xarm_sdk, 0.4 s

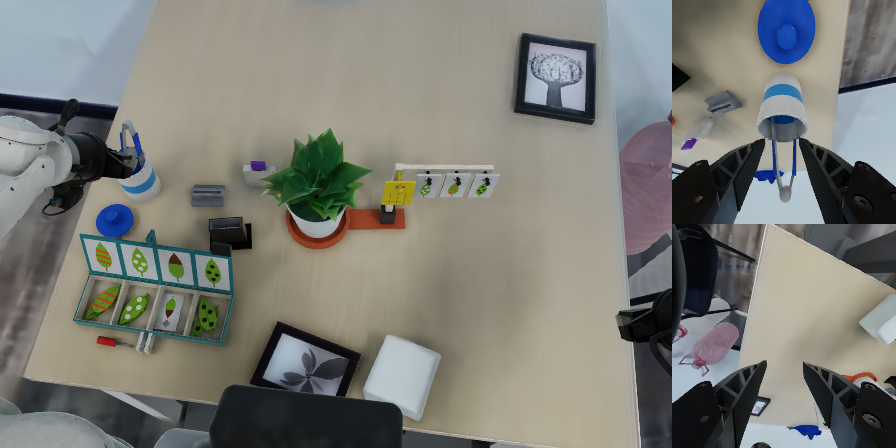R 310 -400 217, 32 12 -94, -34 94 1, 43. L 521 415 119, 56 -16 -82, 27 96 0, 41. Camera 20 -25 988, 43 6 -90, 13 -99 0
right.set_servo_cartesian([310.1, -399.6, 216.7, 179.7, 20.0, -160.3])
right.set_gripper_position(460)
left.set_servo_cartesian([521.4, 415.0, 119.3, 179.7, 35.4, 163.9])
left.set_gripper_position(439)

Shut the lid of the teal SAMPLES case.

right.set_servo_cartesian([310.2, -399.4, 216.8, 179.7, 19.9, -160.3])
right.set_gripper_position(452)
left.set_servo_cartesian([512.4, 417.7, 143.7, 179.6, 35.6, 163.8])
left.set_gripper_position(445)
